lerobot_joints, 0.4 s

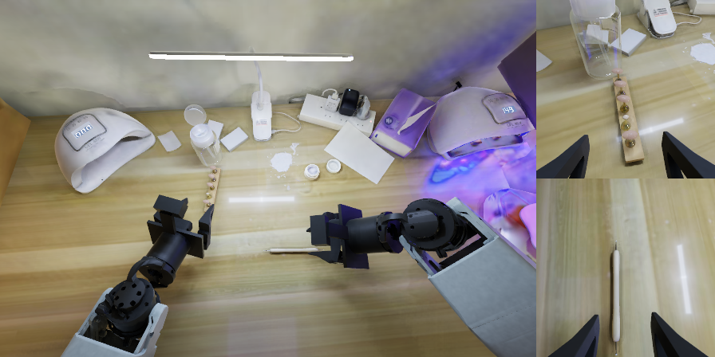R joints 8 -50 22 112 2 -18 61, 378 -178 67, 3 64 -77, 100 -3 1, 40. L joints -24 5 -17 -112 -3 26 -1, 456 56 58, 85 -25 -47, -29 -96 -1, 56. Camera 309 -84 559, 38 -1 -92, -3 -100 1
{"right_j1.pos": 7.5, "right_j2.pos": -50.1, "right_j3.pos": 21.8, "right_j4.pos": 111.8, "right_j5.pos": 2.3, "right_j6.pos": -18.4, "right_j7.pos": 61.4, "right_grip.pos": 44, "left_j1.pos": -23.9, "left_j2.pos": 4.9, "left_j3.pos": -17.2, "left_j4.pos": -111.9, "left_j5.pos": -2.8, "left_j6.pos": 25.7, "left_j7.pos": -0.7, "left_grip.pos": 63}

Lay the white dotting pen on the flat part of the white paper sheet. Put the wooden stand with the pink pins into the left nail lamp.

{"right_j1.pos": 7.5, "right_j2.pos": -49.1, "right_j3.pos": 22.6, "right_j4.pos": 110.8, "right_j5.pos": 2.9, "right_j6.pos": -17.2, "right_j7.pos": 61.1, "right_grip.pos": 44, "left_j1.pos": -23.6, "left_j2.pos": 5.0, "left_j3.pos": -17.3, "left_j4.pos": -111.5, "left_j5.pos": -2.8, "left_j6.pos": 25.5, "left_j7.pos": -0.4, "left_grip.pos": 62}
